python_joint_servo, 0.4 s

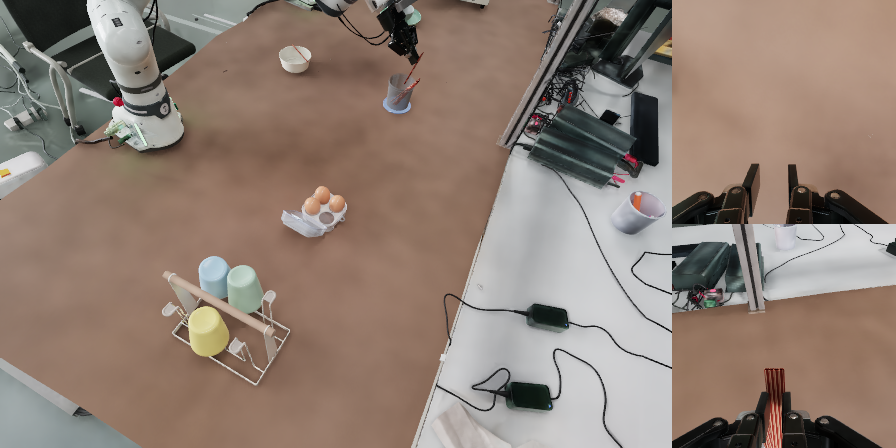R joints 54 38 -7 -88 -58 137 101, 610 -5 192, 74 -13 -66, -17 -99 1, 15. L joints -25 4 -5 -136 4 137 -63, 425 294 142, -4 6 -100, 50 -86 -7, 27. Camera 848 -1139 871, -21 54 -82, 89 44 6
right.servo_j([0.950, 0.664, -0.128, -1.534, -1.020, 2.395, 1.756])
right.gripper.move(0.015)
left.servo_j([-0.444, 0.070, -0.081, -2.377, 0.074, 2.386, -1.095])
left.gripper.move(0.027)

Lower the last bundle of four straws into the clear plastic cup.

right.servo_j([0.980, 0.741, -0.144, -1.543, -1.085, 2.430, 1.877])
right.gripper.move(0.014)
